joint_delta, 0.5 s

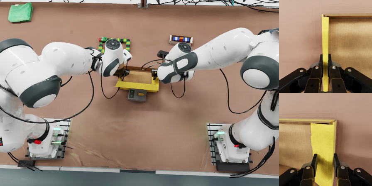R joints 35 22 14 -137 34 169 20, 348 -109 41, -2 29 -96, -8 -95 -29, 34. L joints -74 27 24 -128 -23 151 -28, 361 129 34, 0 1 -100, -8 -100 -1, 10. Camera -142 -15 1094, 35 1 -94, 2 -100 -1

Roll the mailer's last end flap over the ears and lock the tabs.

R723520290553289392750501 L501498501498500498501490
